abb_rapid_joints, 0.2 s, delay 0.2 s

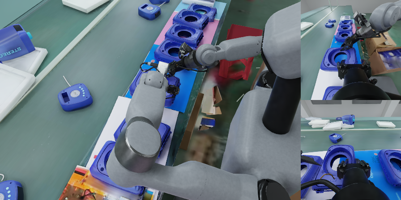R joints -151 9 111 127 105 -30 32, 475 -373 134, 73 1 -68, 1 -100 -1, 34. L joints 126 78 -98 -98 -102 27 14, 386 -253 185, -1 -68 -74, -100 0 1, 79. Camera 193 468 985, 23 -60 -77, -93 -37 0
T_ROB_R: MoveAbsJ [-151.5,9.4,111.0,127.3,105.2,-29.8,32.0], vmax, fine, tool0;
T_ROB_R: g_MoveTo 34.1;
T_ROB_L: MoveAbsJ [125.6,78.5,-98.1,-97.7,-102.5,27.3,14.1], vmax, fine, tool0;
T_ROB_L: g_MoveTo 79.0;

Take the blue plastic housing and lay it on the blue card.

T_ROB_R: MoveAbsJ [-152.3,13.8,110.6,119.7,97.3,-31.5,18.8], vmax, fine, tool0;
T_ROB_R: g_MoveTo 0.0;
T_ROB_L: MoveAbsJ [120.1,71.0,-97.4,-102.0,-103.4,25.2,18.2], vmax, fine, tool0;
T_ROB_L: g_MoveTo 79.7;
